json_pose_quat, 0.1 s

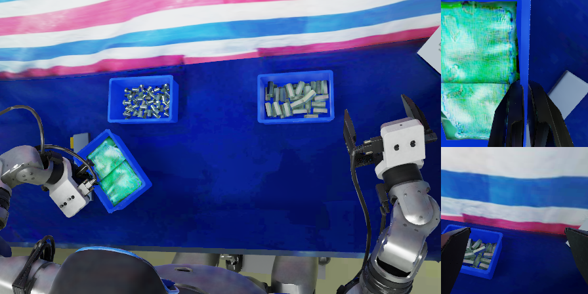R 298 -262 205, 92 27 -29, 27 -96 -5, 82. L 172 277 81, -17 -24 -96, -63 77 -8, 3. Camera 160 -190 885, 11 24 -96, 4 -97 -24
{"right": {"position": [0.298, -0.262, 0.205], "rotation": [0.099, -0.798, -0.096, -0.586], "gripper": 0.082}, "left": {"position": [0.172, 0.277, 0.081], "rotation": [0.122, 0.328, -0.933, 0.083], "gripper": 0.003}}

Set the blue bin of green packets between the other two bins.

{"right": {"rotation": [0.100, -0.799, -0.095, -0.586]}, "left": {"position": [0.175, 0.271, 0.104], "rotation": [0.118, 0.322, -0.934, 0.098], "gripper": 0.000}}
